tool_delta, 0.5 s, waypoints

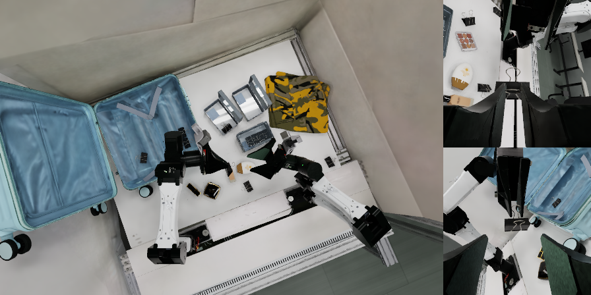R 116 784 8, -95 -25 19, -6 73 68, 73. L 6 786 2, 97 20 11, 22 -77 -60, 20. Camera 1061, 0 100 8, 100 0 0

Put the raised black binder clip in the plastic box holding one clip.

R497497501503498501501 L508518495498502505486
